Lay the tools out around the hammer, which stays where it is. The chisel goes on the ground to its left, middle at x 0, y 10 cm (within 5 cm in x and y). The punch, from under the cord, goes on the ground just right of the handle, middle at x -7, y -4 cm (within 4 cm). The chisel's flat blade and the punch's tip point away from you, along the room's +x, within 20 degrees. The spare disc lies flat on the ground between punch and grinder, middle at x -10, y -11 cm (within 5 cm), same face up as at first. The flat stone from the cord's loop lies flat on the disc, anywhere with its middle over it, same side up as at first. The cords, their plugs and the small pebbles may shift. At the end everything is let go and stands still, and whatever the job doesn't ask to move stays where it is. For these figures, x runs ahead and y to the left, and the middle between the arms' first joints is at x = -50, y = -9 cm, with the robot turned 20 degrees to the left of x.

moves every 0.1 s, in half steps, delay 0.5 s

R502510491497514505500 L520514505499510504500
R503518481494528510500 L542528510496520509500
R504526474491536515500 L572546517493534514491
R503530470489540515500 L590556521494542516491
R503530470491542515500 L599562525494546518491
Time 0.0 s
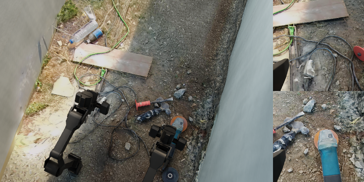C566 R542872363531567567590501457086 L445869405531565570592499460086

R503530470492544516500 L599564525494548518500
R505528470492542516500 L599564525492548518490
R505528470489542515500 L600566522492548518500
R503530470489542515500 L598562523493548520489
R503530470489542515500 L597566523493548520500
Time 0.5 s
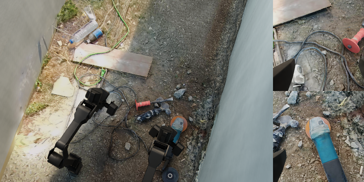C566 R543878356541576551573506432086 L462881410541572555577506436075

R503528470491542515500 L590566523493550520489
R501528471492542516500 L583568520493552520500
R501530471490542517500 L573568519495532512495
R501530471490542517500 L562568517499512504505
R501528473491538515500 L547564515
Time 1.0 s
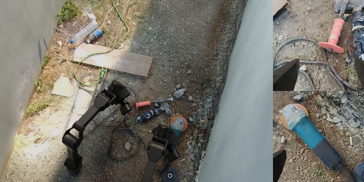C566 R544885348546585527541506409086 L485897416547583531542509410053

R502522477493536512500 L536558514
R500512485496520507500 L518532508
R499504496499506502500 L507510502
hold
hold
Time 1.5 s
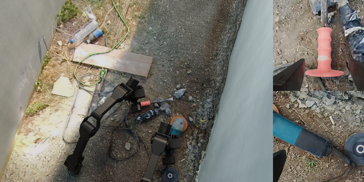C566 R545892340539592503505501400086 L502915420545588516518508402050

hold
hold
L515512502500500498496
L528528505
L534538506498500500494
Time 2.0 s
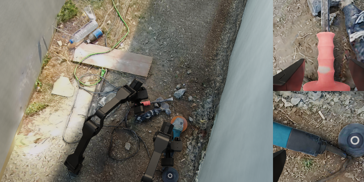C566 R545894339537593497496499400086 L504919421545588516518508402050

L530540505
L527538508
L524536506
L520536507
L518534506
L509520504
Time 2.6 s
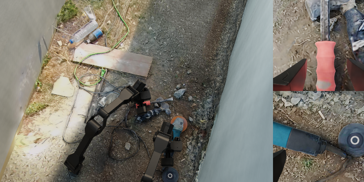C566 R545894339537593497497499400086 L510926422545588515518508402042

L504508501
L500502500500500500460
L500498500500500498460
L500502500500500500471
L500504498500500500473
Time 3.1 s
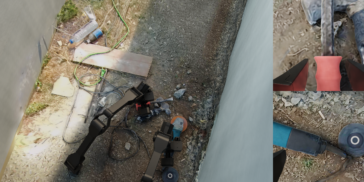C566 R545894339537593497497499400086 L514934423545588515518508402042

L500500500500500500473
L500500500500500500473
hold
hold
hold
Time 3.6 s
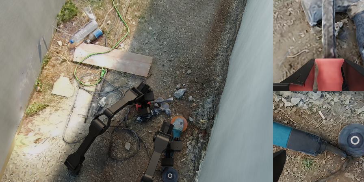C566 R545894339537593497497499400086 L514933424545588516519508402028

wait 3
L489478499
L481454497
L473440499500494498490
L468440504500486498490
L473462507497468497490
L482480509495452497490
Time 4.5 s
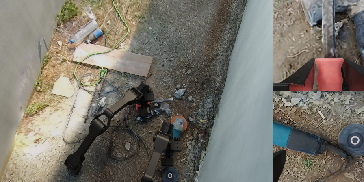C566 R545894339537593497497499400086 L514933423545588515519507402027

L486494510495444495490
L486494510497446495490
L486498510497446495490
L486504510495446497490
L488522511489466505490
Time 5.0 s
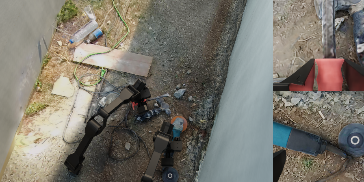C566 R545894339537593497497499400086 L507924424541589521538505408027

L494540508484486512490
L497542503485498514490
L499540502488500511490
L503528503495500505490
L503522503
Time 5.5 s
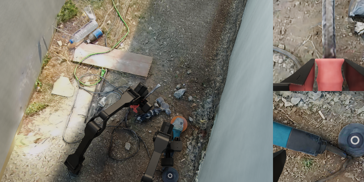C566 R545894339537593497497499400086 L504926425528590533574501433027

L502508501
hold
L500500502500500500519
L500500502500500500519
L502498501501500498518
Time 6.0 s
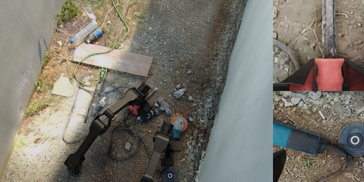C566 R545894339537593497497499400086 L503936425520595524574501433027

hold
hold
hold
hold
hold
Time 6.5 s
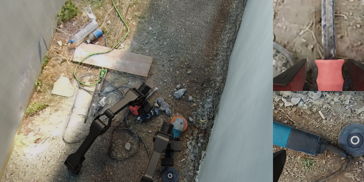C566 R545894339537593497497499400086 L504937425520595524574501433046

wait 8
R499516488503512505500 L492476492
R497532478507526511500 L485448483
R496542468508536515500 L467426484
R495546464508538516500 L454422489500496500500
R495548464508538516500 L418442516505482497500
R494548467509538518500 L392464539513472493500
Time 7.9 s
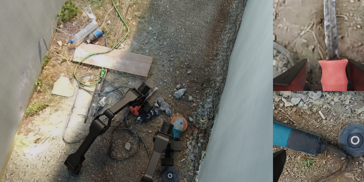C566 R545895338536593497495499400086 L503935425521595525574501433044

R494546467508538516500 L376482556514468490500
R496546466508540516500 L376486558515468492500
R496548466508540516500 L375488560515468492495
R494548467509538518500 L377488560514468490495
R494544468508534516500 L376492566514468490495
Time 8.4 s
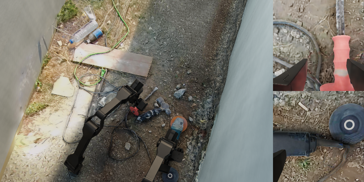C566 R543906329522597494462503408086 L488920426521593531581502441044

R495542470508534515500 L380494571516466490500
R496524483504520509500 L404506578511476495500
R499508494501506504500 L422510585507486496500
L453518578
L469522567
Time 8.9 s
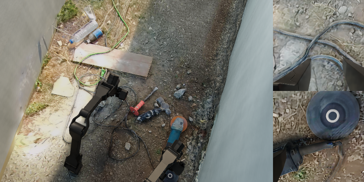C566 R541918320506600496433501426086 L457917442516586548594501466040

L486514536
L497502511
hold
hold
hold
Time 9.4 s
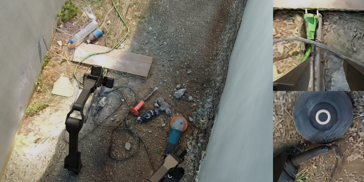C566 R541921318502600498427500432086 L440920461513583554598499478037

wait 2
L502512518500500502495
L509528535500502502495
L514536546502502500490
L514538548502504500500
L512536540502502501493
L510534531
L504534517
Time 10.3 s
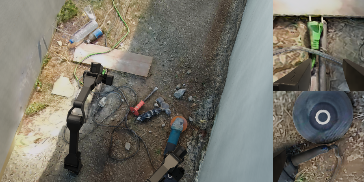C566 R541921318502600498427500432086 L440923466513583554597499477028

L500530510
L498524490496502501500
L493518479492502500500
L490510468488500503500
L491506463488500503500
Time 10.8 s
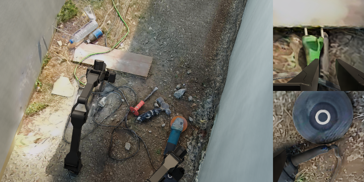C566 R541921318502600498427500432086 L443932474514582555597500476022

L490504461488500503500
L488506460488500503500
L490504459488500503500
L492508459486500503500
L494504477492500502500
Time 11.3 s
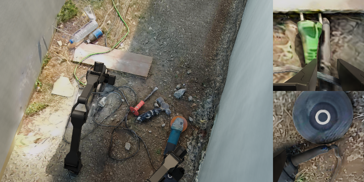C566 R541921318502600498427500432086 L441936469513586550597500476022

L496504491
L504504507
L505504521
L506506525
L505508519
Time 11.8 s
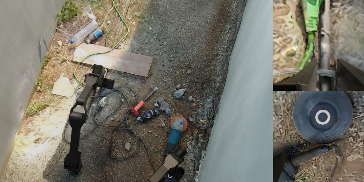C566 R541921318502600498427500432086 L439936460511590542597500476022

L505512511
L501516504
L500514502
L500516500
L502508500
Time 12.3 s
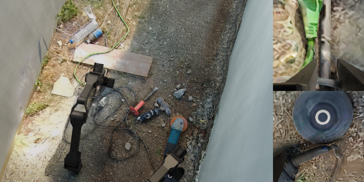C566 R541921318502600498427500432086 L440937464511590542597500476022

L500508498
L500508498498500500478
L500508498498500500478
L500508498498500500488
L500506498498500500489
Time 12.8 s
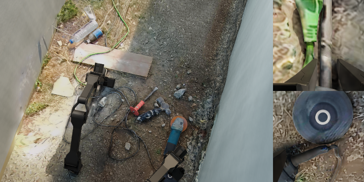C566 R541921318502600498427500432086 L440939465511590543597500476022

L499506496498500500489
L500504498
L500506498
L500506498
L501504498
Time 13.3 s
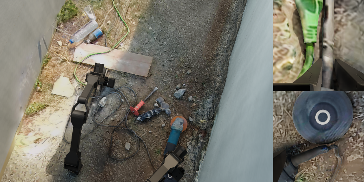C566 R541921318502600498427500432086 L440939465511590542597500476012

L501506498
L500506498
hold
L500504498
L500506498
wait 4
L499490496504500499490
L499476494508500498490
L497470495510500498490
L495462497512500497490
L500450500521500495490
L500446500529500493490
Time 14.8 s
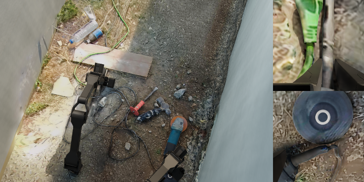C566 R541921318502600498427500432086 L440939465511589543597500476012

L504440501539500490490
L505432503547500488490
L511422510549500488490
L515416517548500486490
L516414523548500486490
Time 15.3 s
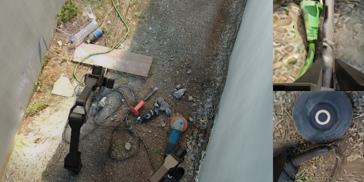C566 R541921318502600498427500432086 L440932464514583554597500475012

L518414524549500488490
L520410524549500488490
L520410522549500488490
L522408521548500486490
L521406519548500486490
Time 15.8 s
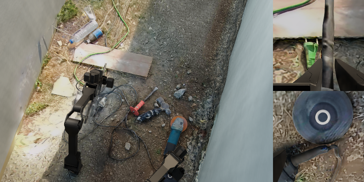C566 R541921318502600498427500432086 L443916467521554581597500475012

L521416517543500489490
L516420515541500490490
L508452508523498494490
L502478501510500498490
L502490500
